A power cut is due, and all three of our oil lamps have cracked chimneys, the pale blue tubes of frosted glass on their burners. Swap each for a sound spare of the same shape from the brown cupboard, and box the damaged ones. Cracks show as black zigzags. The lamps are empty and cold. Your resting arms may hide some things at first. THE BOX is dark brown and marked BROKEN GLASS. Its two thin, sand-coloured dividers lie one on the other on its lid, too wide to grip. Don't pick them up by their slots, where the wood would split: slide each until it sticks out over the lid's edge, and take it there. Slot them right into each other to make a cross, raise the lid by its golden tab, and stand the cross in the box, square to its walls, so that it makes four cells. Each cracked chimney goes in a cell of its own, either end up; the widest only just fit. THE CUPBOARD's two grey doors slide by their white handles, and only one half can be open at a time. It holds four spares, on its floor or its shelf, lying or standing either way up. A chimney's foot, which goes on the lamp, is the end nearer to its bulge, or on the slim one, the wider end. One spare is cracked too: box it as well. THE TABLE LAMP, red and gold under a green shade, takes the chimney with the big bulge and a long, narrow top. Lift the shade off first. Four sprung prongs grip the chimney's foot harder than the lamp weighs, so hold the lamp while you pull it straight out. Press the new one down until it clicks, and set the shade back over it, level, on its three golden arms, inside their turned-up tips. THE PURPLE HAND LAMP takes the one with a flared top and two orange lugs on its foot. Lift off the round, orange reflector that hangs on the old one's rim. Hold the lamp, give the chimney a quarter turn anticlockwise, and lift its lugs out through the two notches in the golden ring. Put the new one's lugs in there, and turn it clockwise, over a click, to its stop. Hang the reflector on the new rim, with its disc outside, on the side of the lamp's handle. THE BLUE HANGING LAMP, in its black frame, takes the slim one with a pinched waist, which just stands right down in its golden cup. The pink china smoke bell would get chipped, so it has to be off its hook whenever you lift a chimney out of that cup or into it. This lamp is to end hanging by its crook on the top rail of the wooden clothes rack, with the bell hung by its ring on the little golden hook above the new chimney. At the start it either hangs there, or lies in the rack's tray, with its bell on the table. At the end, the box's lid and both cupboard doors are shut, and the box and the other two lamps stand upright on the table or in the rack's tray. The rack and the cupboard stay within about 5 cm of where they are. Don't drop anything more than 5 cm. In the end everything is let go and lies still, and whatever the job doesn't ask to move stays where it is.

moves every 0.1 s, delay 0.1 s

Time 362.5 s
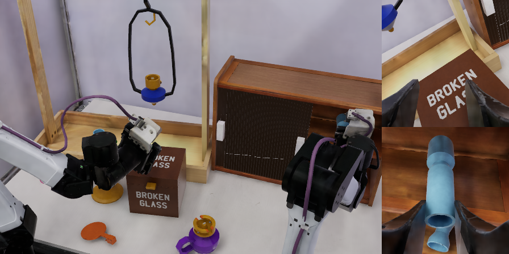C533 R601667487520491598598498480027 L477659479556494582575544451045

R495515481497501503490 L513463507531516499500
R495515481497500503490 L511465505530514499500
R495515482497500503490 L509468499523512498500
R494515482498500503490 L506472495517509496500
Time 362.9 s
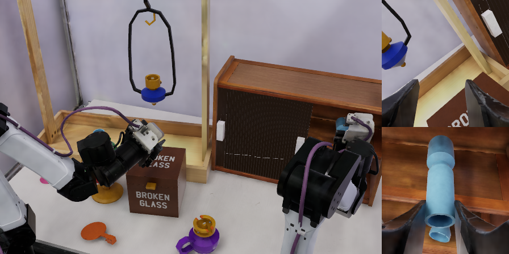C533 R599667482520491598598498480027 L480655483565480573568559455045

R494515482497500503490 L504475492512508495500
R494516482497500503490 L502479493509506495500
R495515481497501504490 L501484495507505496500
R495516481497501504490 L501487495505505496500
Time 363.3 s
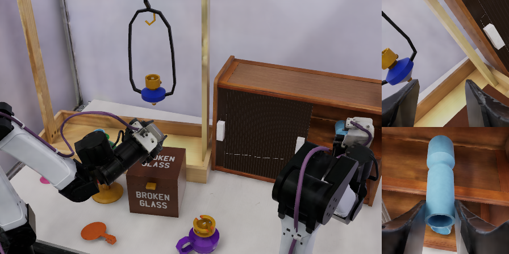C533 R598667478520491598598497480027 L481652482567476570567560457045

R494517481497501504490 L500488496504504496500
R494517481497500504490 L500490498503503497500
R494517481497500504490 L499492499502501497500
R494517481497500504490 L499495500
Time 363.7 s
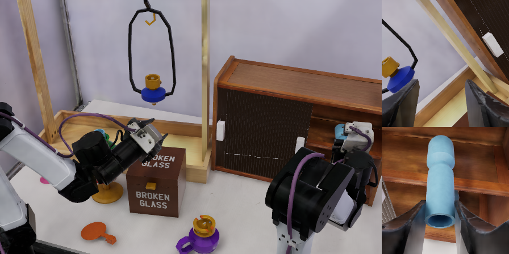C533 R596667473520490597598496479027 L481650481569472567567560456045

R493517481496500505490 L499497500
R492518481496500505490
R493518481496500505490
R493522481495500506490
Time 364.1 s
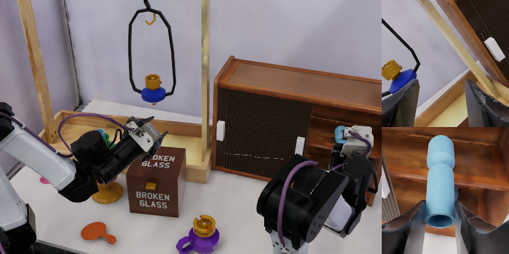C533 R594664468520488597598495480027 L481649481568470567568559456045

R494525481494500507490
R493526481494500508490
R492524480494500508490
R491523479494500508490
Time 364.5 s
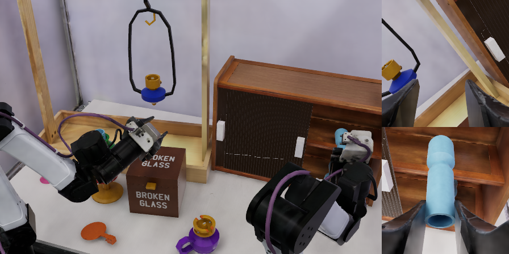C533 R592664463520487597598494479027 L481649481568470567568559457045

R487520484493500511490
R484517489492499513490
R474514499489498518490
R468514505486498523490
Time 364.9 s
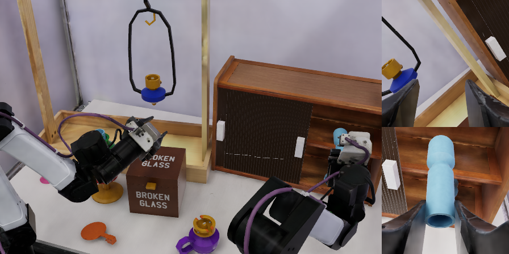C533 R588660458520487597598494480027 L481649481568471567568559457045

R470515509485498523490
R471511509483500524490
R473515507481502524490
R467516506479502525490
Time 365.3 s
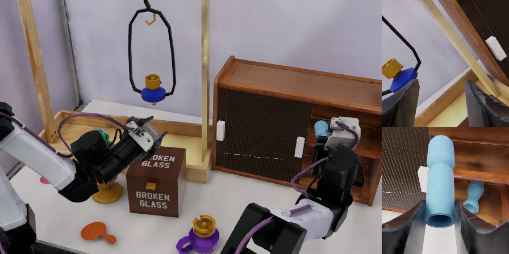C533 R576654461514495599599506486027 L481649481568471567568559457045

R477519503482503520490
R477520502481504519490
R475521502479505519490
R465516504478503520490
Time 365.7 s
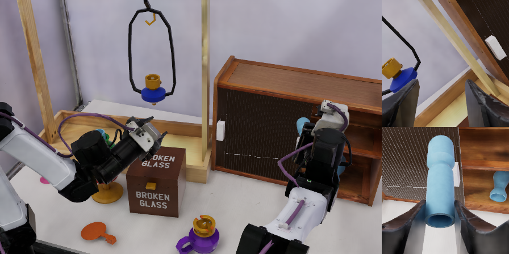C533 R563651463511509599597520488027 L481649481568471567568559457045

R475514502482503515490
R478516501481505514490
R476521503478505514490
R465518506476503514490
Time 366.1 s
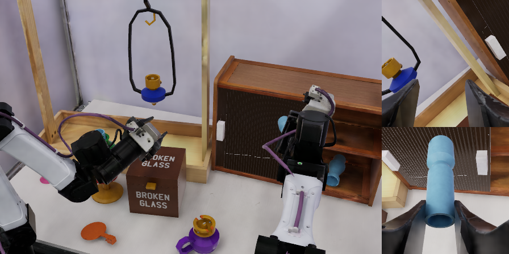C533 R553648464507520598595529487027 L481649481568471567568559457045

R460515509477501513490
R463518509476502512490
R464522509475503511490
R476523506478504509490
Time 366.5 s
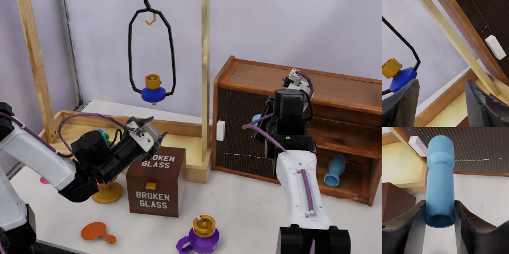C533 R538645468499534594592537488027 L481649481568471567568559457045

R475522506479504508490
R473521506479503507490
R462517509478501508490
R471518508482501506490
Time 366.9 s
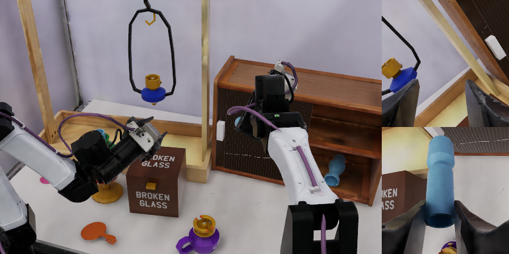C533 R527644471493545589589542485027 L481649481568471567568559457045

R472520506481502506490
R471521505480503506490
R461516509479501507490
R469517507482501506490
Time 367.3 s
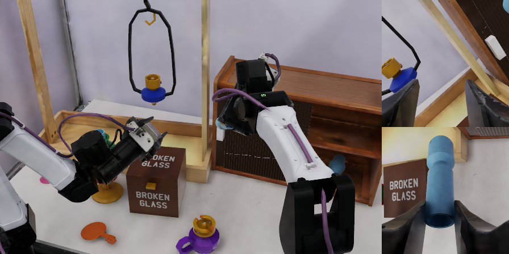C533 R518642473488553584587547483027 L481649481568471567568559457045

R471520506481502506490
R469520505480503508490
R459515508479502510490
R455515510478502511490
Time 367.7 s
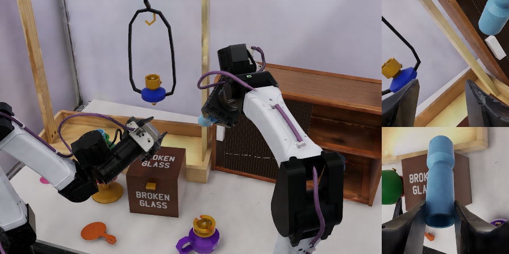C533 R507640478482560578582553478027 L481649481568471567568559457045

R460518508478503511490
R467519505479503510490
R473520502481503508490
R478520501483503507490
